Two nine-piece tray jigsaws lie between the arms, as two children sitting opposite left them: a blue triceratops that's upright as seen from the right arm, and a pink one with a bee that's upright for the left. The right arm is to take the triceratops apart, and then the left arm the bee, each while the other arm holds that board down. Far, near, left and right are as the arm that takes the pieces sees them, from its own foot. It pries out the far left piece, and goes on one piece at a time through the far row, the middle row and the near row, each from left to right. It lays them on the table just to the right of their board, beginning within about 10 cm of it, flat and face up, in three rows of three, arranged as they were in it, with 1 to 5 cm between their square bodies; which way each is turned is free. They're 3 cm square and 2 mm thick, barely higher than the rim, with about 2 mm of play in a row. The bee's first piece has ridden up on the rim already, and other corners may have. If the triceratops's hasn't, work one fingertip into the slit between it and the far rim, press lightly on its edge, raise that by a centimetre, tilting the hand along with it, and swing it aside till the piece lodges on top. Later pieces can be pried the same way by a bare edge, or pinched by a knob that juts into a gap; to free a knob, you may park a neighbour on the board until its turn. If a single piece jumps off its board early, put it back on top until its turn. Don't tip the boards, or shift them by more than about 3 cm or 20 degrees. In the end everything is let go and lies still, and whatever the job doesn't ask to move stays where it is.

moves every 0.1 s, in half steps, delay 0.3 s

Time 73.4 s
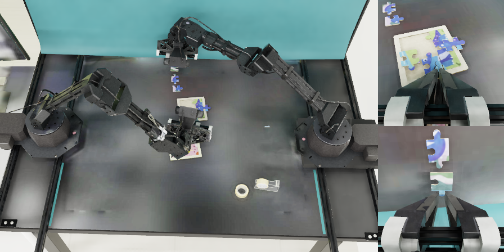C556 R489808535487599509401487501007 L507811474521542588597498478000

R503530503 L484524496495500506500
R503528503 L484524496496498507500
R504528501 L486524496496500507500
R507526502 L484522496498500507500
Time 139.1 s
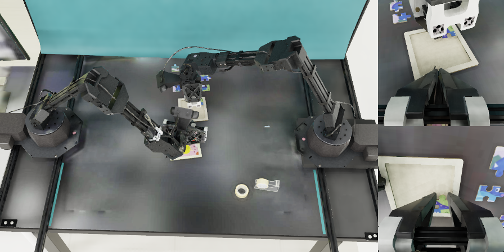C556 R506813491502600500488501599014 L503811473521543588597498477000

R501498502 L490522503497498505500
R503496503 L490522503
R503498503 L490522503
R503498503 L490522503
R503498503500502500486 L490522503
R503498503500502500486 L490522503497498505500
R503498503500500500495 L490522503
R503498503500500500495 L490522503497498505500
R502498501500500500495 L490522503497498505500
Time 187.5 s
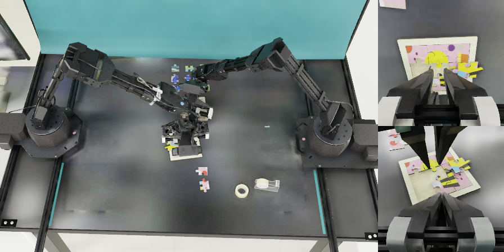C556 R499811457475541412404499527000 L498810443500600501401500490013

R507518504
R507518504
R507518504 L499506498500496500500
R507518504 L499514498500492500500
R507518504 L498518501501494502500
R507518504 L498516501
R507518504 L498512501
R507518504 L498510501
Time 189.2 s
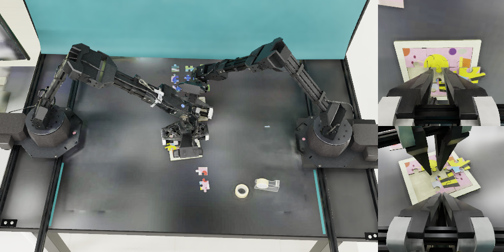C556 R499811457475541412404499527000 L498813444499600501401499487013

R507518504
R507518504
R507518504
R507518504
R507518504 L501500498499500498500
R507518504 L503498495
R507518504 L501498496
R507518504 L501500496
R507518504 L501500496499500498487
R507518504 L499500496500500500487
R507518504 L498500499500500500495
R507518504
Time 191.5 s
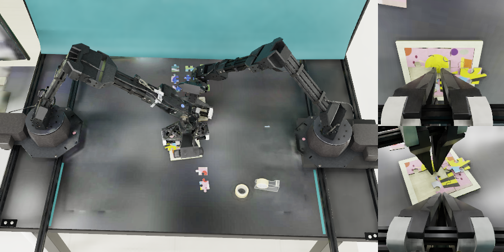C556 R499811457475541412404499527000 L499813443500600501401500486004

R507518504 L508474498500500494497
R507518504 L508476498
R507518504 L507476496498502494497
R507518504 L507480496
R507518504 L503488497
R507518504 L501494498
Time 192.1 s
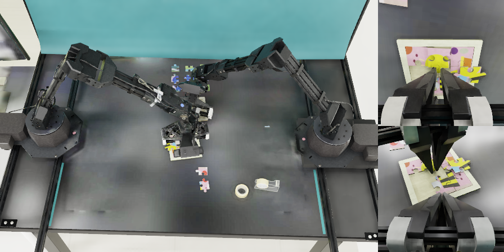C556 R499811457475541412404499527000 L499812444501600501401501485004

R507518504
R507518504
R507518504
R507518504
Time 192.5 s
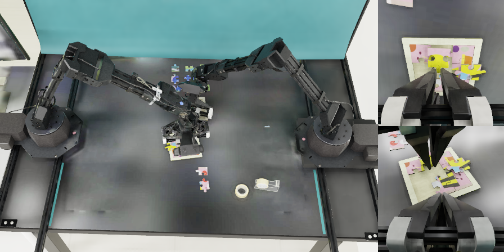C556 R499811457475541412404499527000 L500810443503600500401503485004

R507518504
R507518504 L514488521501498504497
R507518504 L529476542500494508497
R507518504 L542490559502492506497
R507518504 L542522573502488506497
R507518504 L522540554501492504497
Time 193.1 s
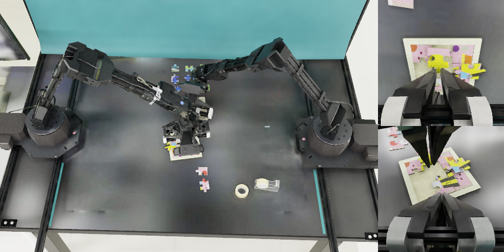C556 R499811457475541412404499527000 L501808443502600500401502486004

R507518504 L505540532501496504497
R507518504 L498536513
R507518504 L496532507
R507518504 L493530506
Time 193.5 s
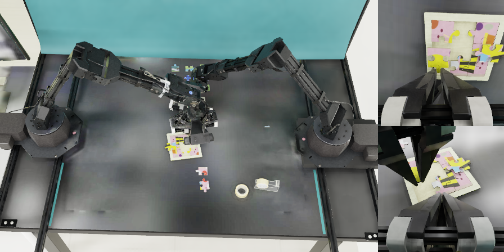C556 R499811457475541412404499527000 L506808452501600501402501482004

R507518504 L493526506
R507518504 L493524506
R507518504 L493522506
R507518504 L493522506
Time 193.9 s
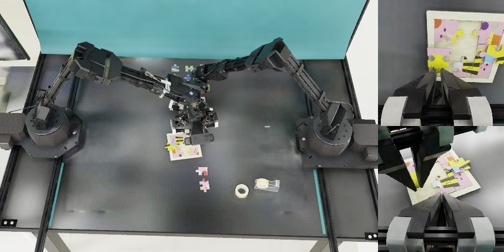C556 R499811457475541412404499527000 L506810452502600501402502482004

R507518504 L493522506
R507518504 L495516506
R507518504 L497510505
R507518504 L497504505
R507518504 L499502504
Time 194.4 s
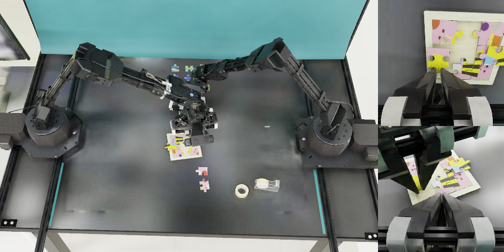C556 R499811457475541412404499527000 L506811453500600501402500482004

R507518504 L499500504
R507518504 L499500504
R507518504
R507520504
R507518504
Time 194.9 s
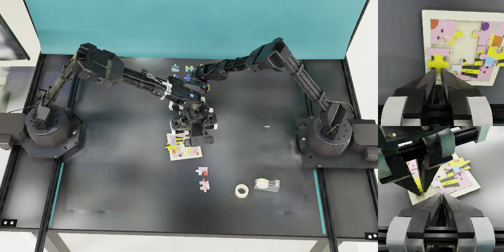C556 R499811457475541412404499527000 L506813453499600501402500482004

R507518504
R507518504 L502500499500500500514
R507518504 L500500500500500500510
R507518504 L502500499500500500507
R507518504
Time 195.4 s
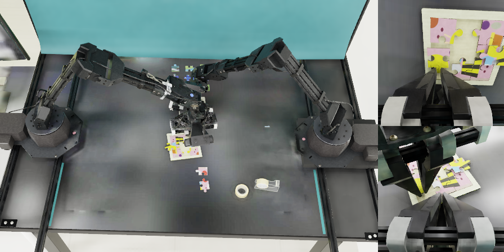C556 R499811457475541412404499527000 L505813453499600501402499481005

R507518504
R507518504
R507518504 L504486499499500496500
R507518504 L508472500500500492500
R507518504 L508466493499470496500
R507520504 L506460486500440500500
R507518504 L504458472500416500500
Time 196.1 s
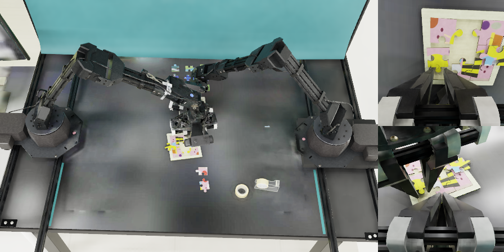C556 R499811457475541412404499527000 L505813453499600501402499481013

R507518504 L503460460499406496500
R507518504 L500466444500400494500
R507518504 L500468435500398494500
R507518504 L497474438500400494500
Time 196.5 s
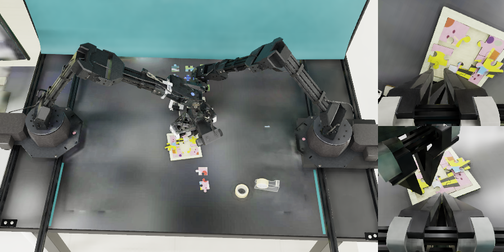C556 R499811457475541412404499527000 L505811453497600501413498450013

R507520504 L494478443501402496500
R507518504 L495482456501410496500
R507518504 L494486466501418496500
R507518504 L495494483500452494500
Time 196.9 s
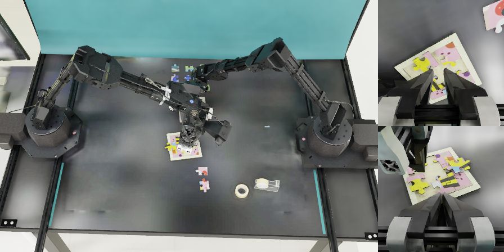C556 R499811457475541412404499527000 L504809444497600501471500404013

R507518504 L493502496500482494500
R507518504 L495498497
R507518504 L501488498
R507518504 L503482495
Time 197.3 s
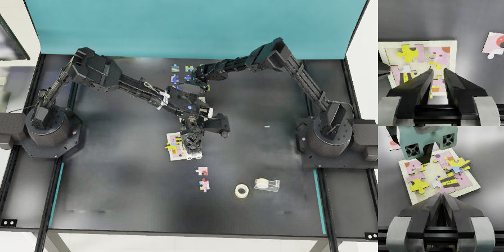C556 R499811457475541412404499527000 L503811440497600501514501401013

R507520504 L505480494
R506518507 L505480494
R507518504 L503480495
R507518504 L503484497
R507518504 L501492496
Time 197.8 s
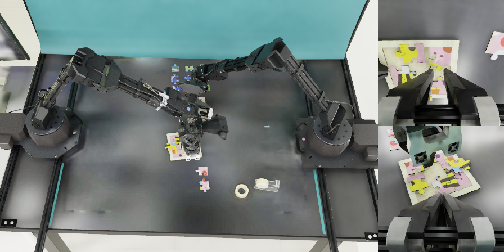C556 R499811457475541412404499527000 L502812440497600501514501401013

R507520504 L501496496
R507518504
R507518504
R507518504
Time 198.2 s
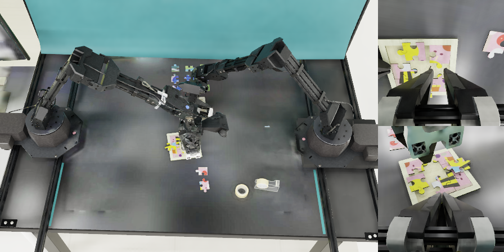C556 R499811457475541412404499527000 L502810440499600501515501401013

R507520504
R507518504
R507518504
R507518504
R507518504
R507518504 L499506502500504500500
R507518504 L495516506500508500500
R507518504 L493518506500506500500
R507518504 L493520506
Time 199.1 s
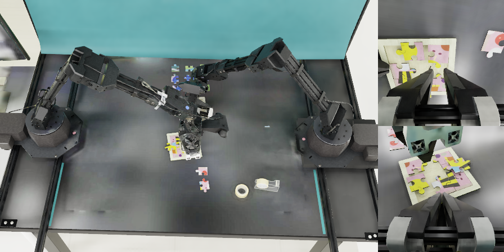C556 R499811457475541412404499527000 L502810439499600501514501401013

R507518504 L495518504
R507518504 L495518506
R507518504 L495514506
R507518504 L495514504
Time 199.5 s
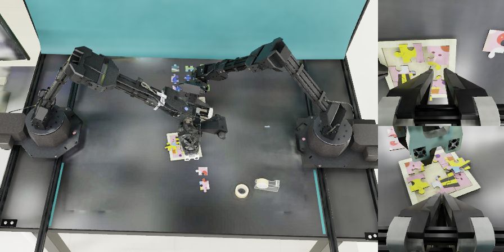C556 R499811457475541412404499527000 L502812440500600501512501401013

R507520504 L495512504
R507518504 L495512506
R507518504 L495512504
R507518504 L495512504
R507518504 L497510503
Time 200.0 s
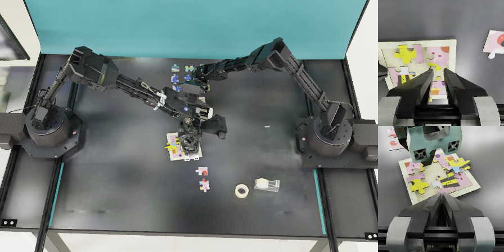C556 R499811457475541412404499527000 L502812440501600501512501401013

R507518504 L497508503
R507520504 L499504502
R507518504
R507518504
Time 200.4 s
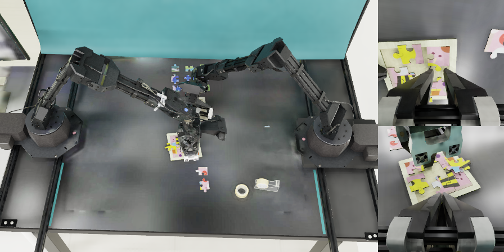C556 R499811457475541412404499527000 L502813440500600501511501401013

R507518504
R507518504
R507518504
R507518504
R507518504 L504500501499500498500
R507518504 L510498499499500496500
R507518504 L510498499
R507518504 L508500498
R507518504 L508500498499500498487
R507518504 L506500500499500498487
R507518504 L504502499499500498495
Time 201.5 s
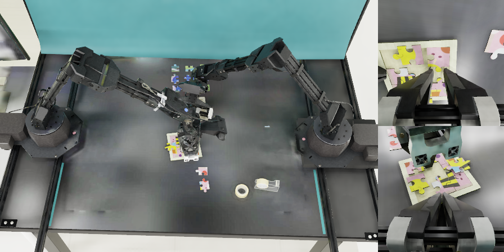C556 R499811457475541412404499527000 L502813440500600501511501401013

R507518504 L504502499
R507518504 L504500499
R507518504
R507518504 L504498499
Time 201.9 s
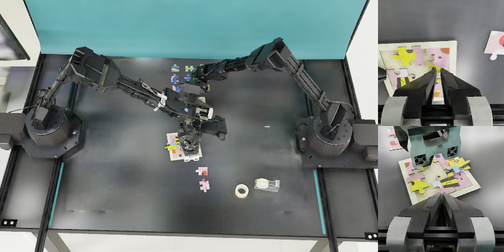C556 R499811457475541412404499527000 L502813440501600500511500401004

R507518504 L506492500
R507518504 L506490500501500496497
R507518504 L508486500
R507518504 L510480499500500494497
R507518504 L512472499500500492497
R507518504 L512474499500500492497
R507518504 L512474499500500492497
R507518504 L512474499500500492497
R507518504 L512474499500500492497
R506518507 L512474499500500492497
R506518507 L512476499500500494497
R508520506 L508480498
R507520504 L501492498
R506518505 L499496498
R507518504
R506518505
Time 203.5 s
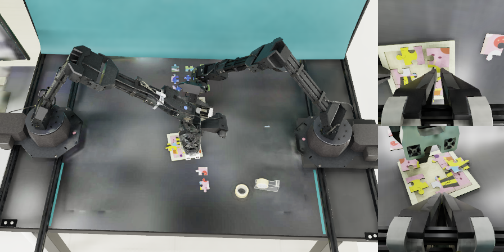C556 R499811457476541412404499526000 L504811440504600501511500401004

R506518507
R507520504
R507520504 L504484470500502506497
R506518507 L511466443501502512497
